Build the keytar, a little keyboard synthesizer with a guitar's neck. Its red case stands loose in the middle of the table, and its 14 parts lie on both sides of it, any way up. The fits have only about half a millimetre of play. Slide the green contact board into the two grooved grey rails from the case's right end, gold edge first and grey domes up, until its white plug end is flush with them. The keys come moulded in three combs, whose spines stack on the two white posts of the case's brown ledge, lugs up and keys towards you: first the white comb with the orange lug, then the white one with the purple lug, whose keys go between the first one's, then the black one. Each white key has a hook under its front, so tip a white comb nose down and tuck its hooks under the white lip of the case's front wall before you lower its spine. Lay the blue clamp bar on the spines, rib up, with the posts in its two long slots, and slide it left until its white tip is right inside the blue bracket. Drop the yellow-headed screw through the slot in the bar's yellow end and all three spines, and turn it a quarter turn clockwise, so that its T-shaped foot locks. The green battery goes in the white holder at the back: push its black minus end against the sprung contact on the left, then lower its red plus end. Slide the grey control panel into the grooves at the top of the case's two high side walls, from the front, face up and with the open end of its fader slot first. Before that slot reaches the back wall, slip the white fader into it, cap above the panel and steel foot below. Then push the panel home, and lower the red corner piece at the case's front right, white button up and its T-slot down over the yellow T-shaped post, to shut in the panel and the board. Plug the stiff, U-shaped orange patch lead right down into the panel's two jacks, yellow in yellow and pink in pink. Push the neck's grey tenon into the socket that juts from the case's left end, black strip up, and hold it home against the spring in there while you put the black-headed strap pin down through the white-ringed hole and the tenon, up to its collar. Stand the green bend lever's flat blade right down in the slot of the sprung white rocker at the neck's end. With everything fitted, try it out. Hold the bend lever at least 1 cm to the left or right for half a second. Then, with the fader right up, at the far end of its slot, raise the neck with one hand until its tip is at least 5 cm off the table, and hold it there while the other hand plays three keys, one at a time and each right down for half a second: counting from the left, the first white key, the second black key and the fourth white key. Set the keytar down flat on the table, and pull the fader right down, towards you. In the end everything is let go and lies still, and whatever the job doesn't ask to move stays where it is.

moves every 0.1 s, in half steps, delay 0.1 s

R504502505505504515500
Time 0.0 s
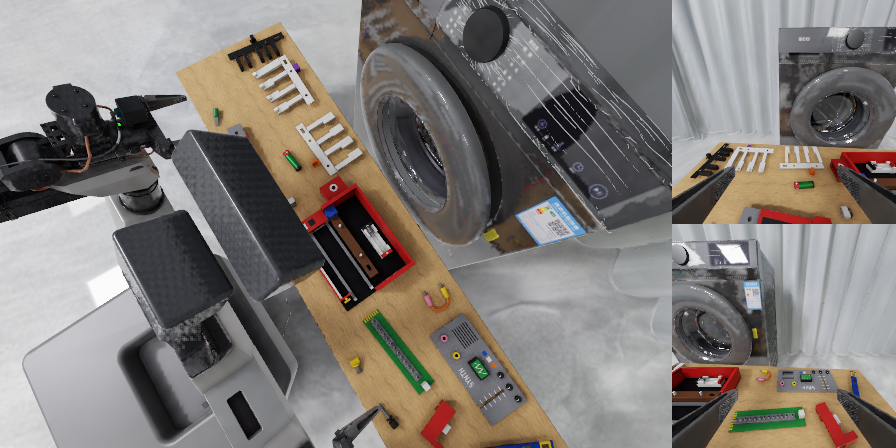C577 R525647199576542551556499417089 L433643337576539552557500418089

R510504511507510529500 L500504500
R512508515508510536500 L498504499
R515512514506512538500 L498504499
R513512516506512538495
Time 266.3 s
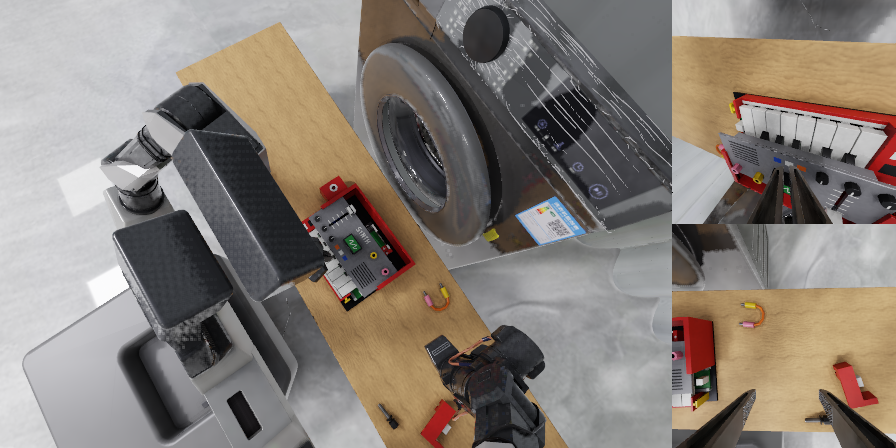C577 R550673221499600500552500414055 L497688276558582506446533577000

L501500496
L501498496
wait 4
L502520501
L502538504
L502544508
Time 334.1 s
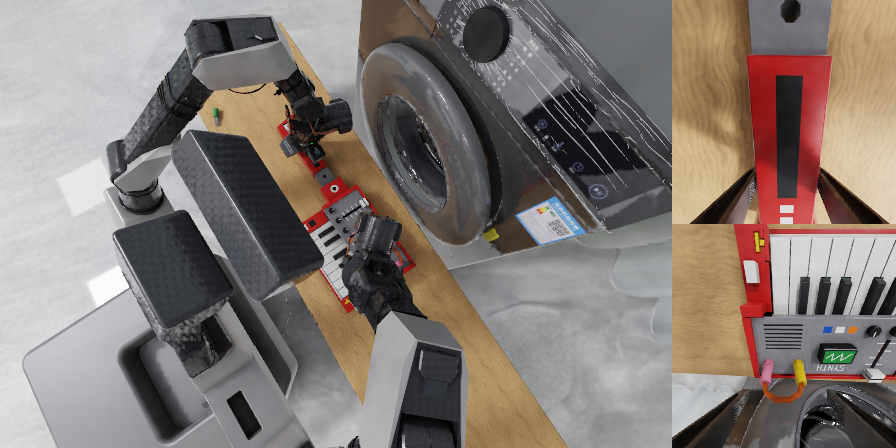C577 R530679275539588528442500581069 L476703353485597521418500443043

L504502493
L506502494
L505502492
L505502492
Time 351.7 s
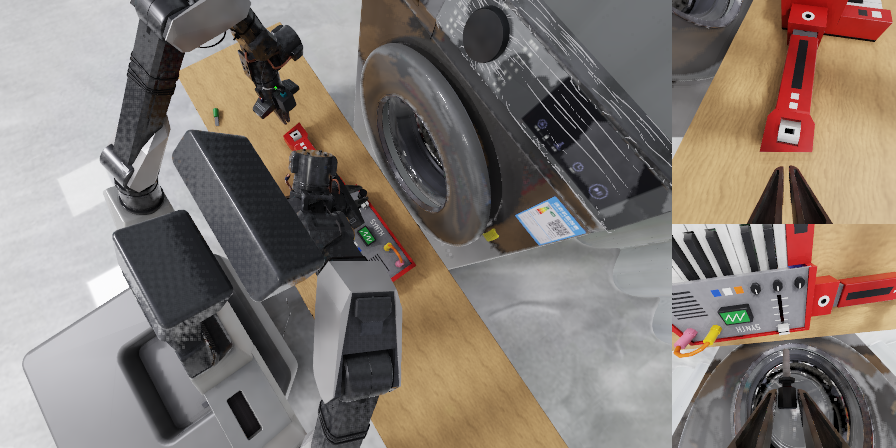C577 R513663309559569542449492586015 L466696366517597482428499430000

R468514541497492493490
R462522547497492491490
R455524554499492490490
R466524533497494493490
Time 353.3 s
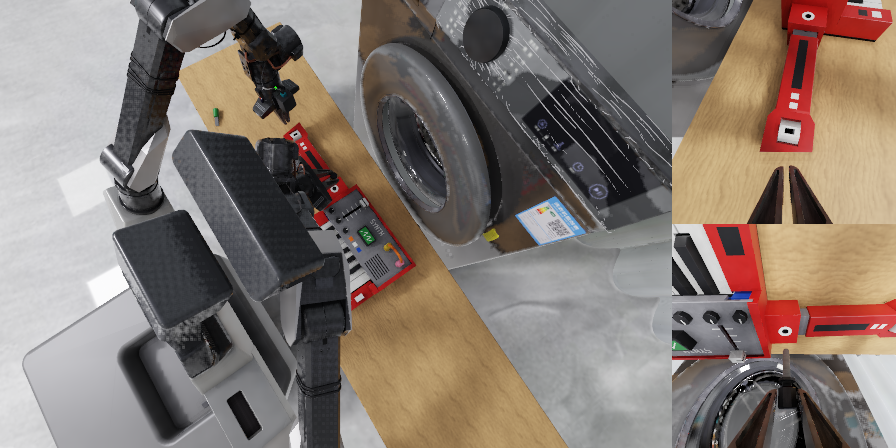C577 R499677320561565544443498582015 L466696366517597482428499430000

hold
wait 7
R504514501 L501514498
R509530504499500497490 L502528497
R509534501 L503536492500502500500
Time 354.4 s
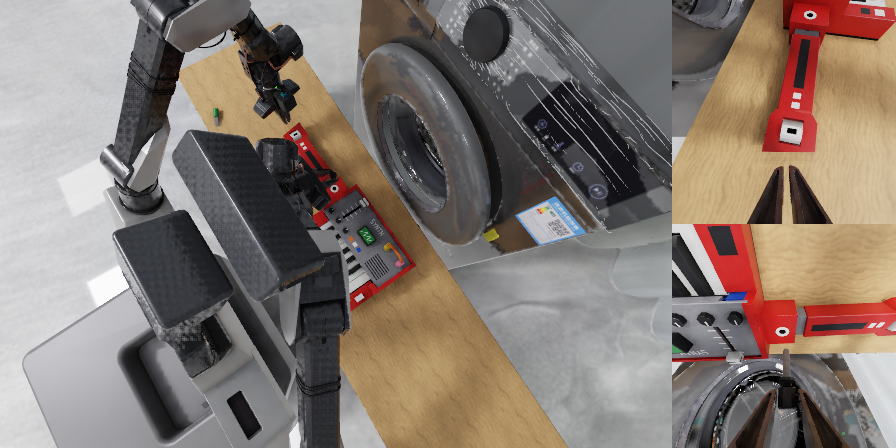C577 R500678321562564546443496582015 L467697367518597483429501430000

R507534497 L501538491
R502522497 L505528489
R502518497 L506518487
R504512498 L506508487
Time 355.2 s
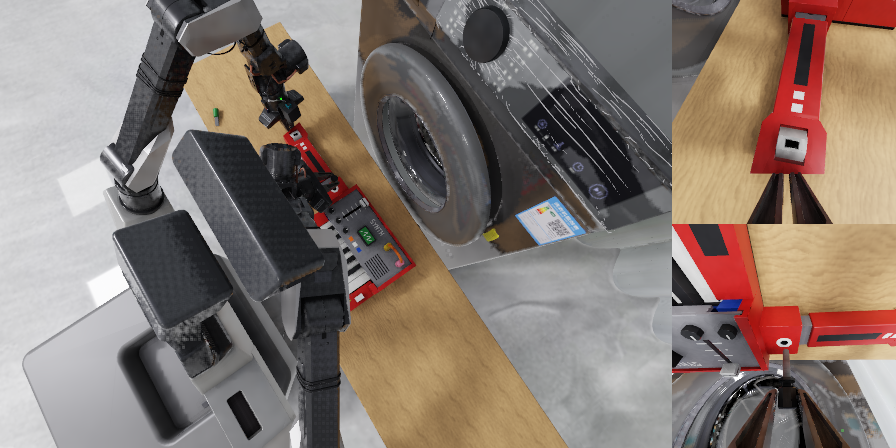C577 R500683321562564545443498582015 L469703364518597483428500430000

R504504498 L509498487
L510496485
L511496483
L509498482
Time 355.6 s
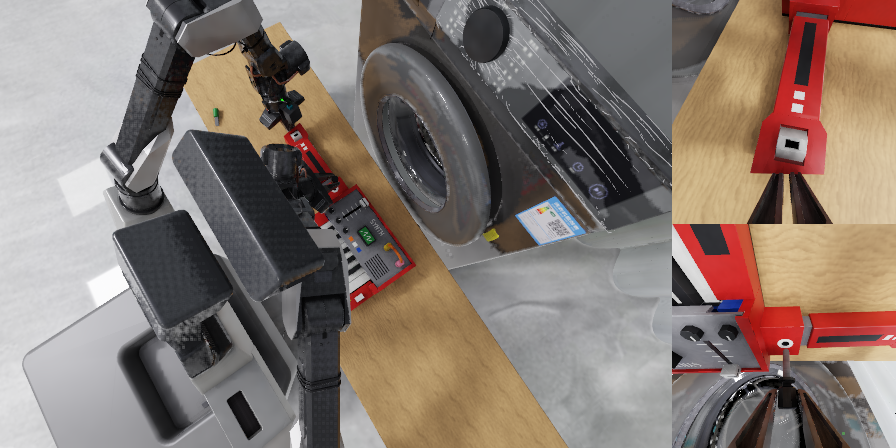C577 R500683321562564544443498582015 L469703363517597484429501430000

L510500480
L510500480495502497500
L511498479495504497500
L513498480495504497500
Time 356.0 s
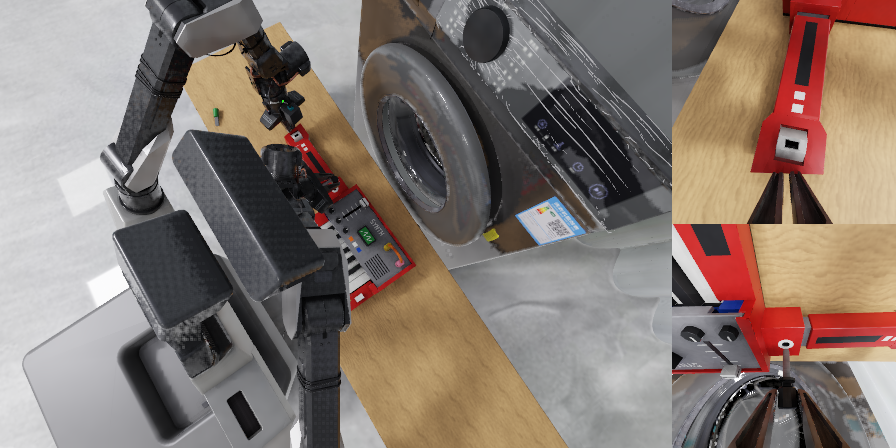C577 R500683321562564544443498582015 L469702363517597485429501430000

L511500479495504497500
L510500480493502496500
L509500482493502496500
L509500482495502497500
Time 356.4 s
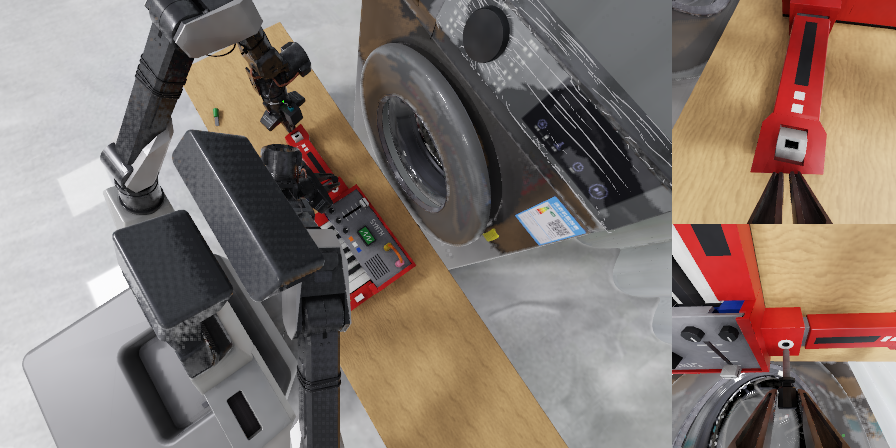C577 R500683321562564544443498582015 L470702363517597485429502430000

L508500484495502497500
L506500487
L505500489
L505498492
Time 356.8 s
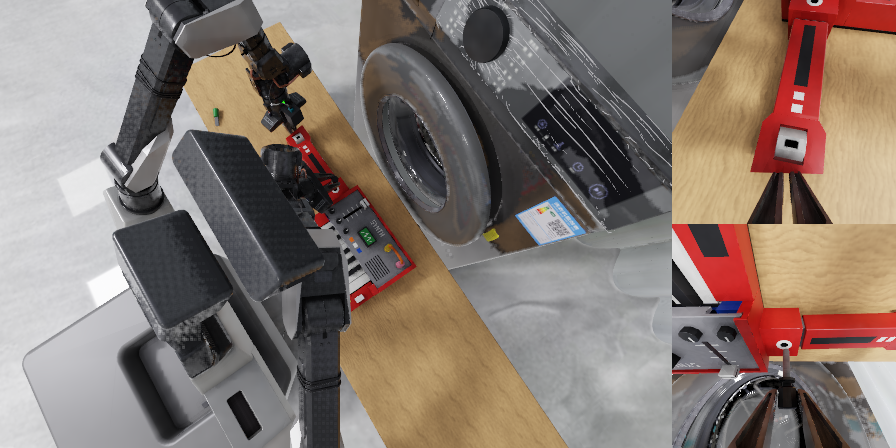C577 R500683321562564544443498582015 L471702361519597482428501430000

hold
hold
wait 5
R499500497
R499500494499502497490
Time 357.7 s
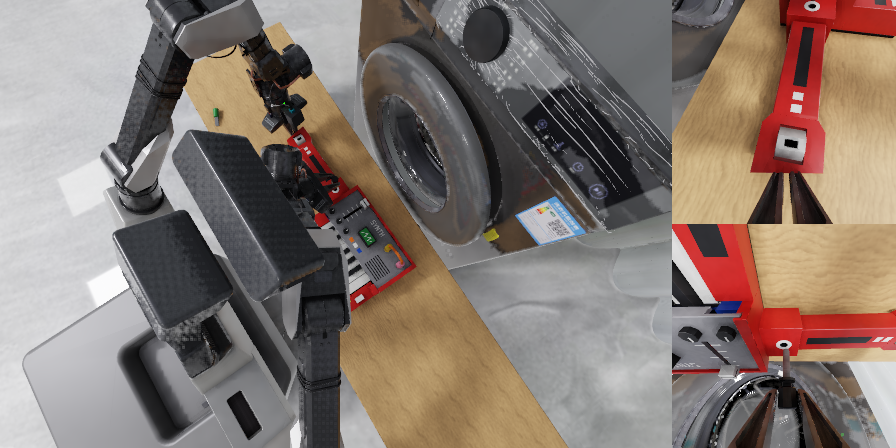C577 R500684320562564544443498582015 L471702361519597483428501430000

R499502497
R500504500
hold
hold
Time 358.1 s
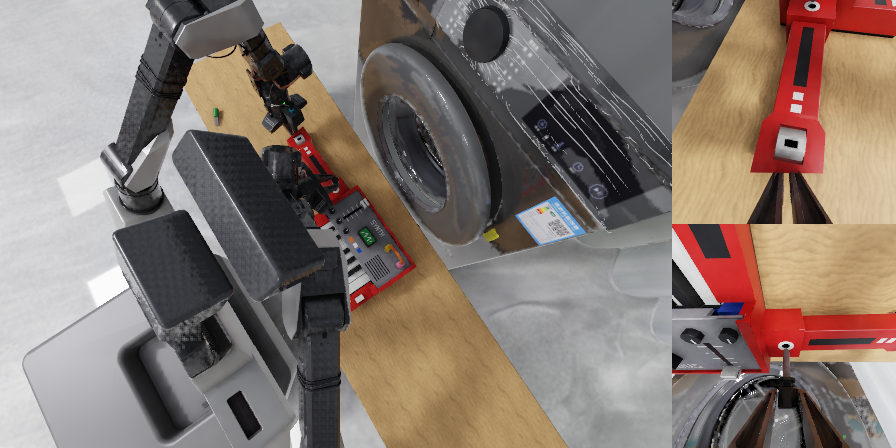C577 R501684320563564544444499583015 L471702361519597483428501430000

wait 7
R500502500
R500504500
R500506500
R500506500
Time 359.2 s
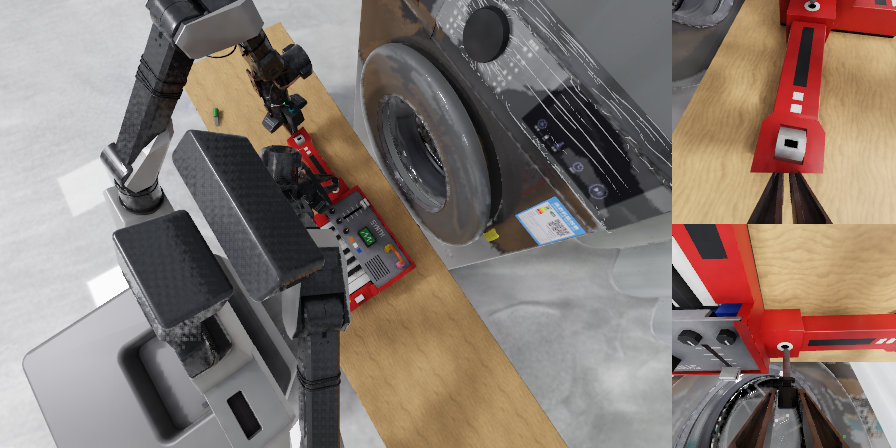C577 R500684320563564544444499583015 L471702361519597483428501430000

R500506500
R502506501
R503508499
R503508499
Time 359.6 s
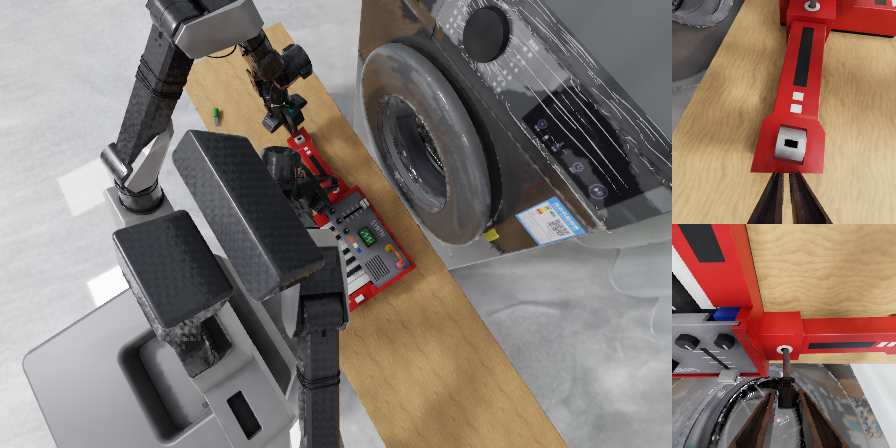C577 R500685320564563544444499583015 L471702361519597483428501430000

R503508499
R500510500
R500510500
R500510500
R501510498
R501510498
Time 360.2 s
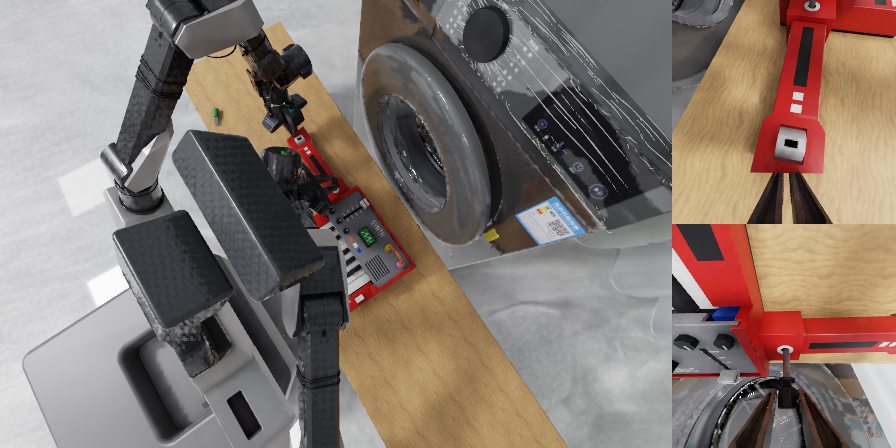C577 R500685320564563544444499583015 L471702361519597483428501430000

R501510498
R502508501
R503508499
R501510498
R500508500
R502508501
R501508498
R501510498
R503508499
R501506498
R501506498
R501504498
R501502498
R504502498
R504502498
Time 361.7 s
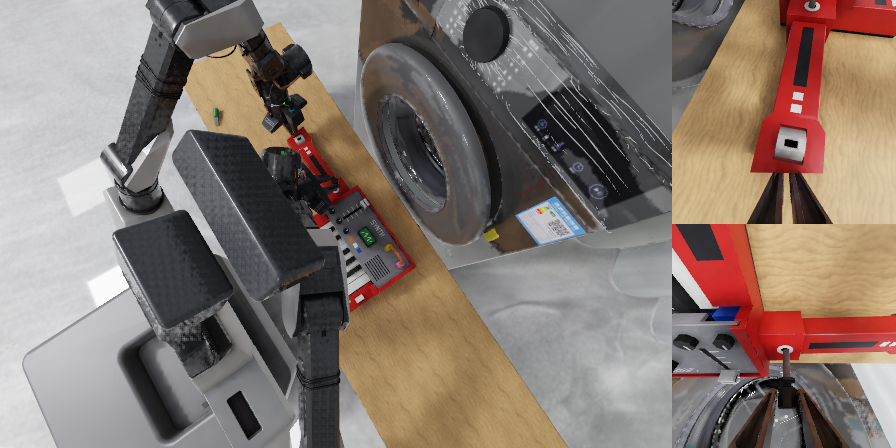C577 R500685320564563544444499583015 L471702361519597483428501430000

R504502498
R503504495
R502504497
R503502499
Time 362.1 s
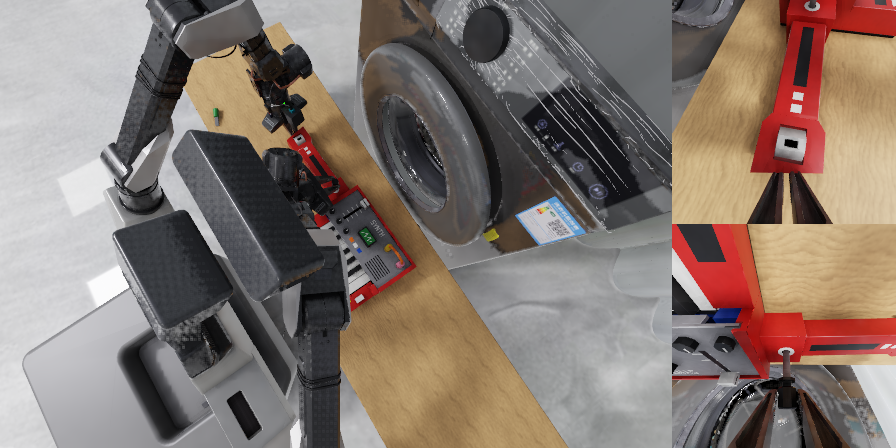C577 R501687320563564544443499582015 L471702361519597483428501430000

R500492500
R500490500
R500488500
R500488500
R500488500
R500488500
R499488502
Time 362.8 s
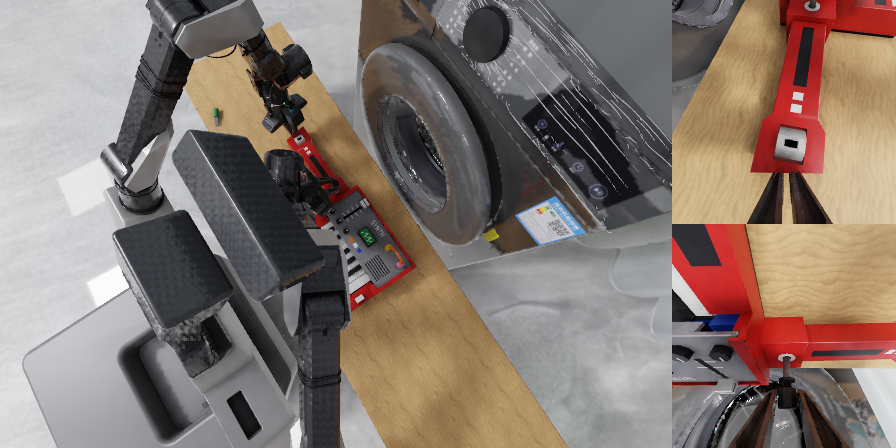C577 R501688320563564544444499583015 L471702361519597483428501430000

R499492502
R500494500
hold
hold
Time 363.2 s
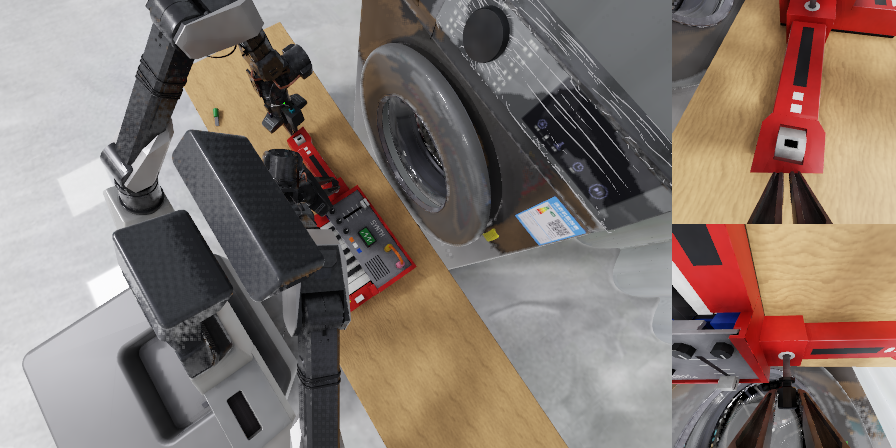C577 R501687320563564544444499583015 L471702361519597483428501430000

hold
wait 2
R500502500500500500508
R500504500
R499506502497500501500
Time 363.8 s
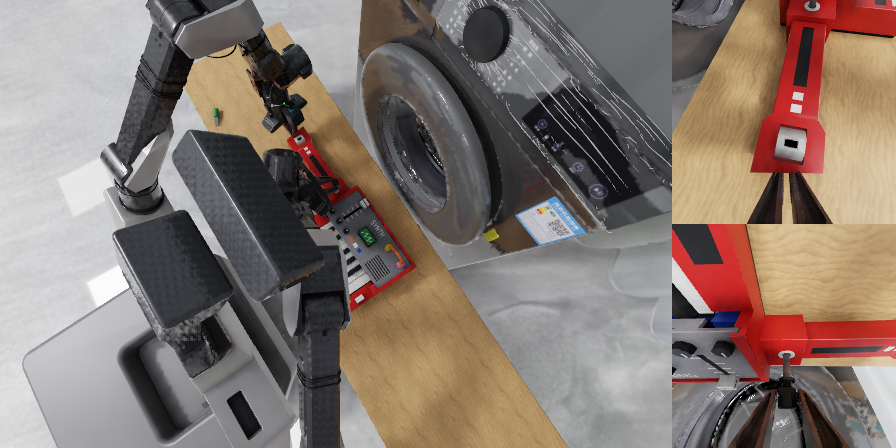C577 R501687320563564544444499583015 L471702361519597483428501430000

R499508502
R499510502
R498512499
R500514500
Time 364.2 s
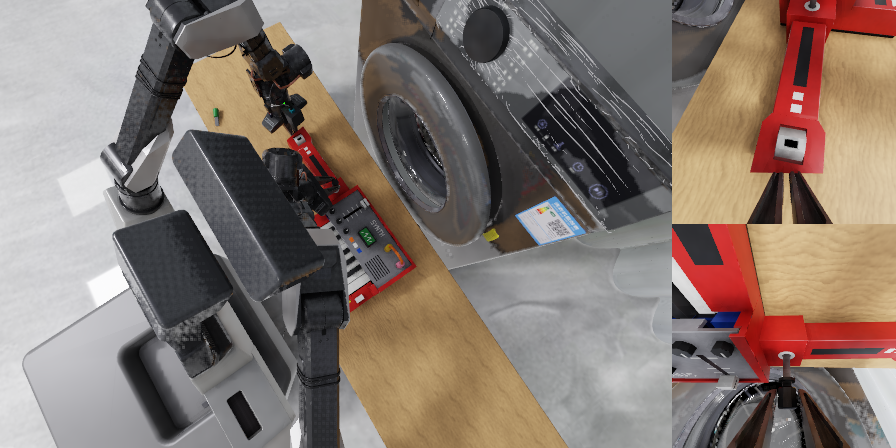C577 R501687320563564543444500583015 L471702361519597483428501430000

R500514500
R498516499
R498514499
R500512500
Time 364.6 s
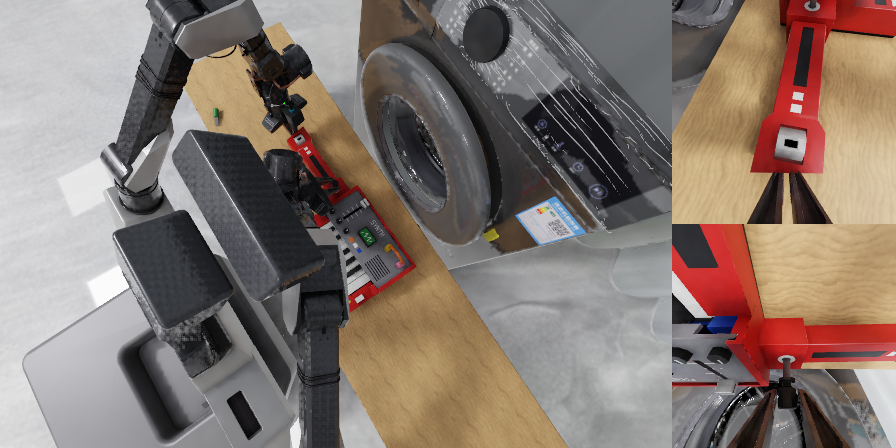C577 R501689320564564543444500583015 L471702361519597483428501430000

R500510500
R500508500
R500508500
R500508500
R500506500
hold
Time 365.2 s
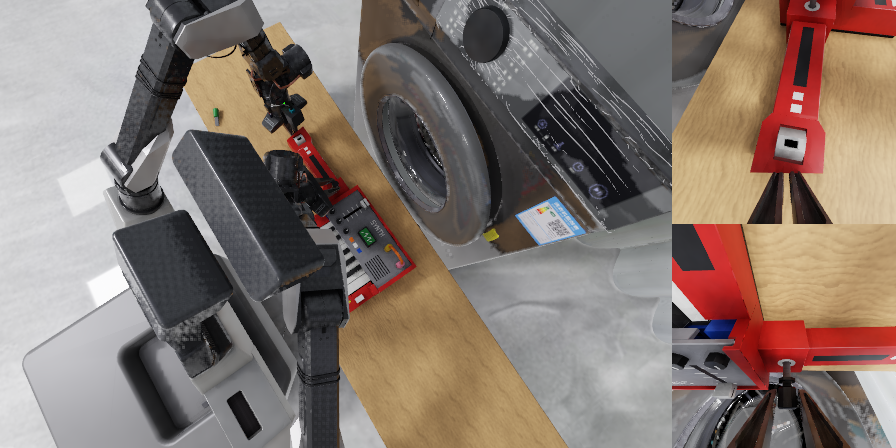C577 R501690320563564543444500583015 L471702361519597483428501430000

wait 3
R500504500
R500508500
R500510500
R500510500
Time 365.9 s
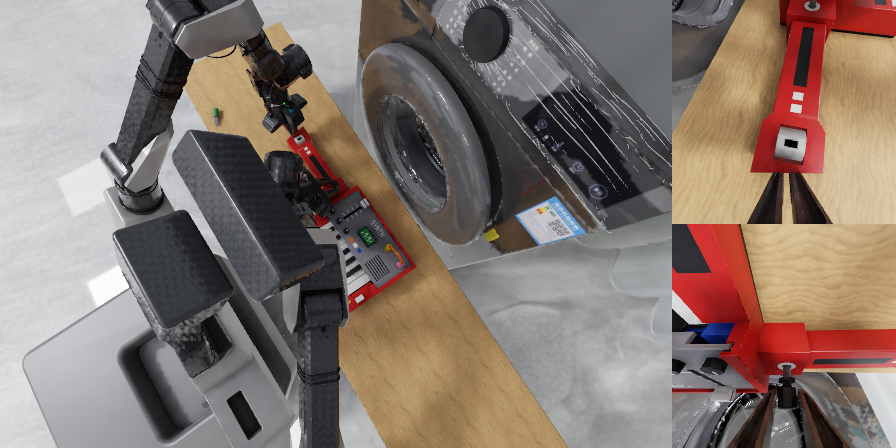C577 R501691320563564543444500583015 L471702361519597483428501430000

R500510500
R500510500
R502508501
R501506503
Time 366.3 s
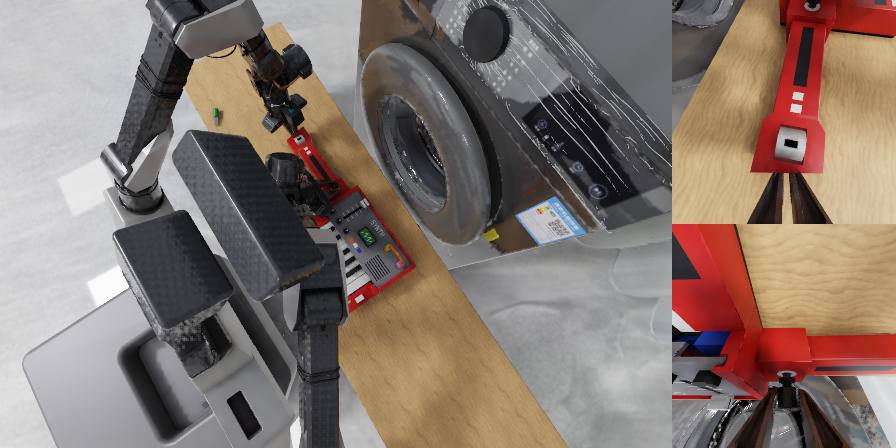C577 R501693320563564543444500583015 L471702361519597483428501430000

R501504503
R502506501
hold
hold
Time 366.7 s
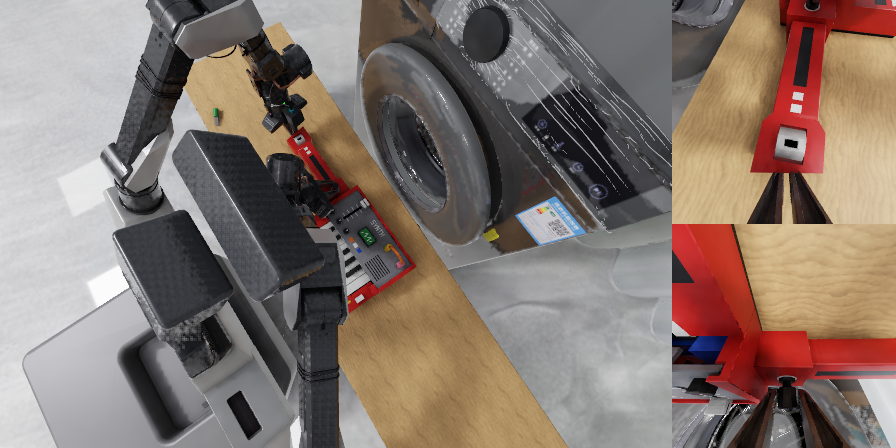C577 R501694320563564543444501583015 L471702361519597483428501430000

hold
hold
R501502503502500501514
R502502501502500501508
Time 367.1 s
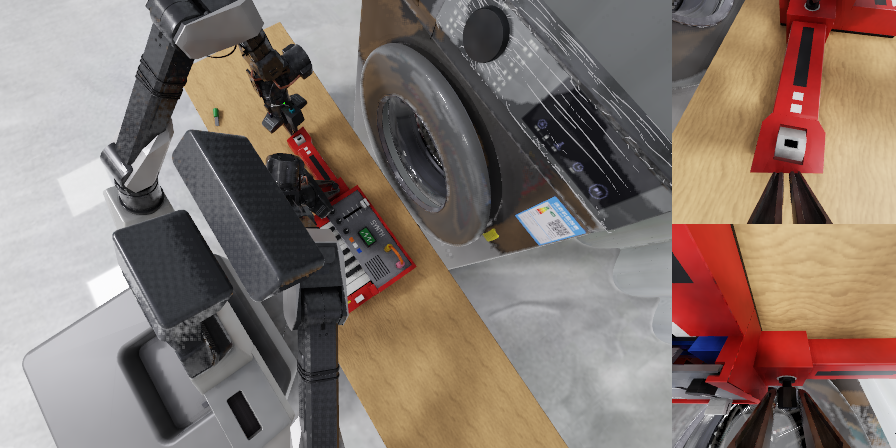C577 R501694320563564543444500583019 L471702361519597483428501430000

hold
R497496501
R497494501
R497496501
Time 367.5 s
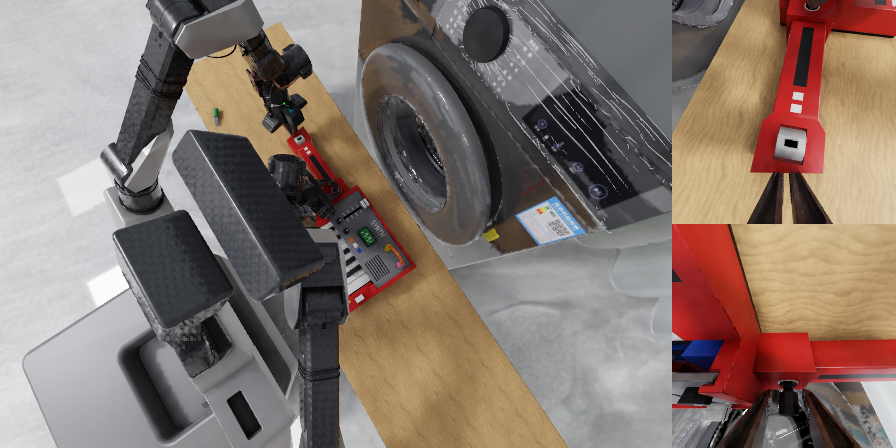C577 R501695320563564543444500583024 L471702361519597483428501430000

R497496501
R494492498
R492490495
R488486492
R485484490
R473472482
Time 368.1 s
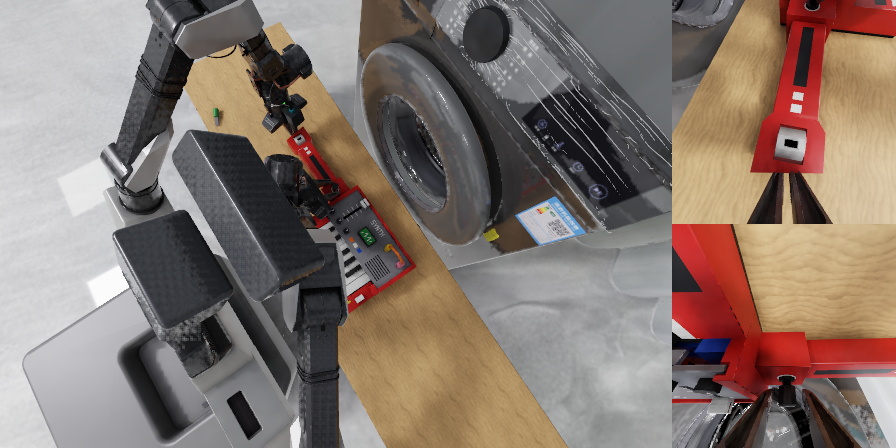C577 R499693319563564543444500583024 L471702361519597483428501430000

R463462476
R472470484
R489484495
R504498498
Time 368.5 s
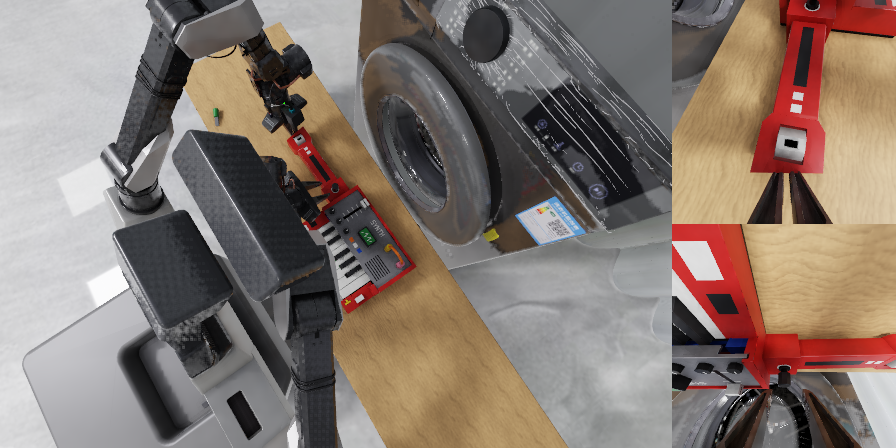C577 R494687316563564544443499582024 L471702361519597483428501430000

R504502498
R504504498
R504504498
R503502499
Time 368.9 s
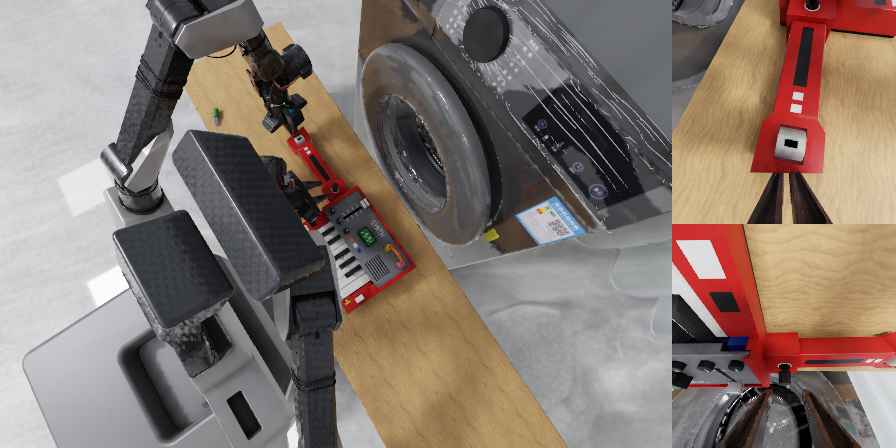C577 R494687316563564544443499582024 L471702361519597483428501430000

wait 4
L497502505
L495502508
L492502512
L488504514
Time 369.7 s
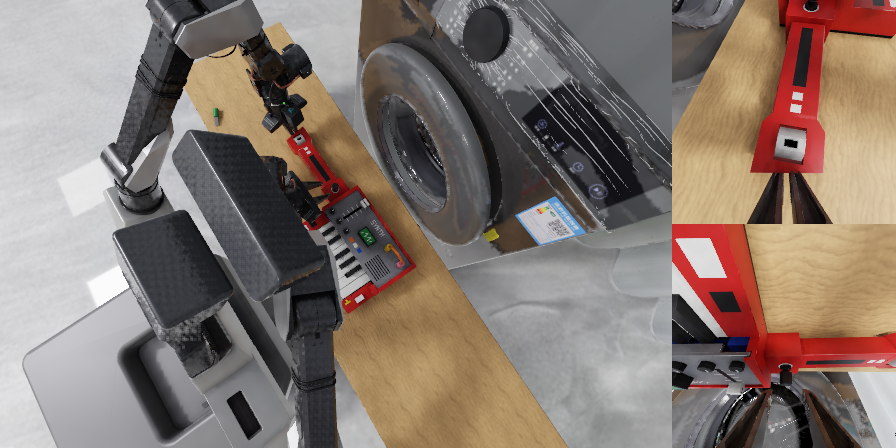C577 R494687316563564543444499583024 L471702361519596482428501431000

L487484520
L485466523
L487448527506498502500
L490440529506498502500
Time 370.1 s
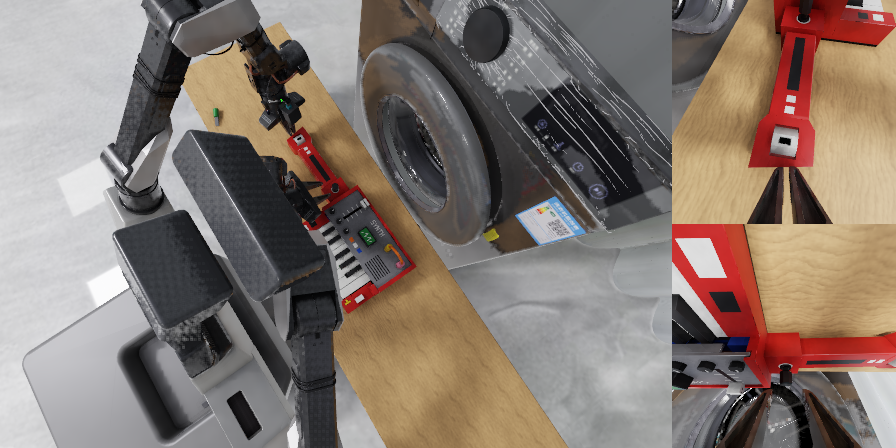C577 R494687316563564543444499583024 L470699360519596479427499432000

L492462523506498502500
L495484523507496500500
L491500518505496503500
L489502517505498503500
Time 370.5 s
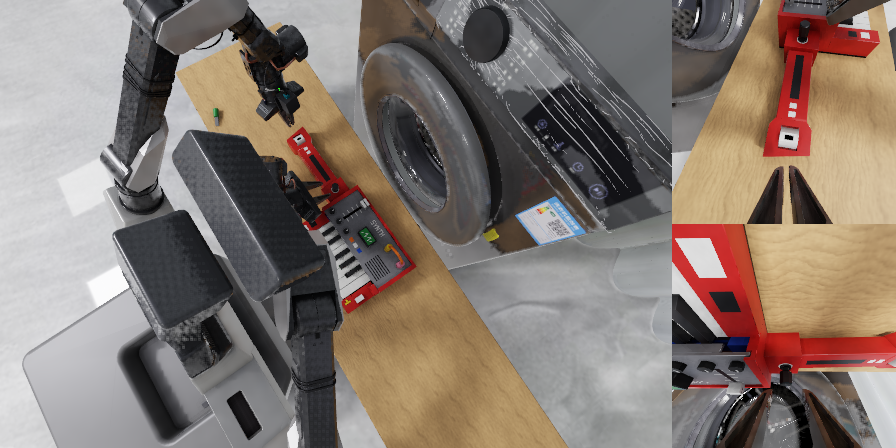C577 R494687316563564543444499583024 L470692362520596479427500432000

L489502517505498503500
L489502517505496503500
L492502512
L496502507
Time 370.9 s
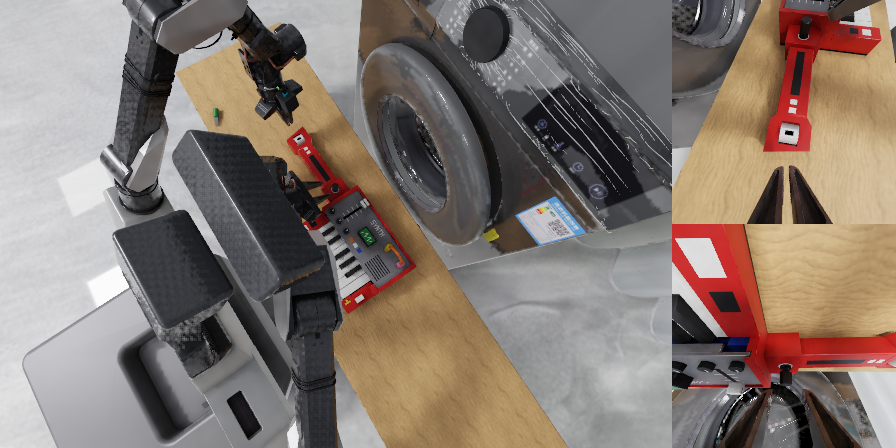C577 R494687316563564543444499583024 L469692363519596481428500431000

L498500503
hold
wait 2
L488496507498486506500
L476492511495472511500
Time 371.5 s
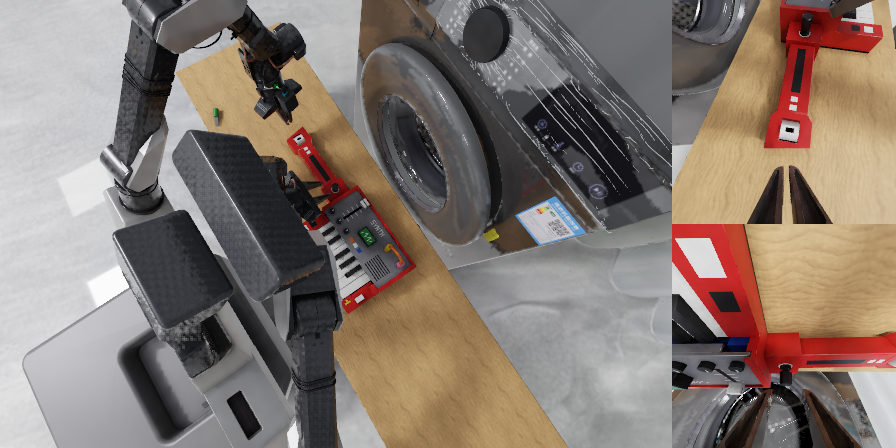C577 R494687316563564543444499583024 L468692364518597481429500429000

L470494514494466513500
L470496514494466513500
L470498514493466514500
L467500514493464514500
